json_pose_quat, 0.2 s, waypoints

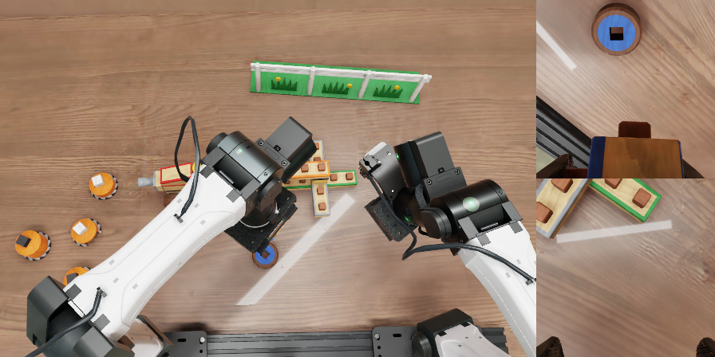R 234 -168 167, 34 12 -93, 59 -80 11, 58. L 183 37 188, -10 -14 -99, 77 -64 1, 43. Camera 20 38 903, 33 -1 -94, -2 -100 0
{"right": {"position": [0.234, -0.168, 0.167], "rotation": [0.003, -0.931, -0.316, -0.181], "gripper": 0.058}, "left": {"position": [0.183, 0.037, 0.188], "rotation": [0.041, 0.902, 0.423, -0.074], "gripper": 0.043}}

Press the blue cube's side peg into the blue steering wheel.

{"left": {"position": [0.170, 0.033, 0.160], "rotation": [0.062, 0.889, 0.435, -0.132], "gripper": 0.000}}
